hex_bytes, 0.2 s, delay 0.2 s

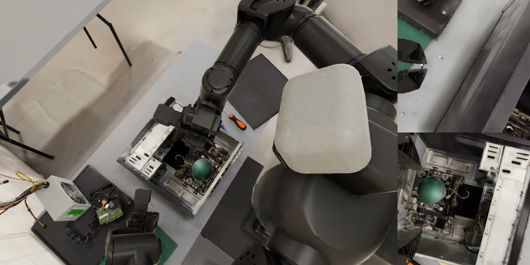R -12 731 220, -8 100 3, 35 0 94, 92. L -187 937 1, 2 97 25, 100 0 -9, 6. Camera 985, 0 93 35, 100 0 0

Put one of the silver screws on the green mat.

8008008008008008000007847B481D800800800FFF
